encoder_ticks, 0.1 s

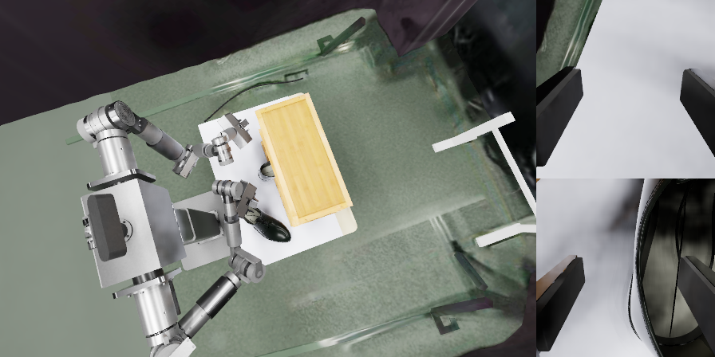R joints 153 -113 -146 -72 18 128 102, 375 -17 93, 33 -29 -90, -67 -74 -1, 48. L joints -105 -108 132 -119 51 130 -24, 449 347 163, 37 41 -83, 36 -89 -27, 48. Camera 403 -119 1358, 6 16 -99, 95 -33 1
3790,761,384,1227,2253,3501,3207,48,848,817,3546,697,2627,3533,1772,48

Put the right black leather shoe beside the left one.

3782,763,385,1235,2252,3493,3205,48,848,817,3546,697,2627,3533,1772,48
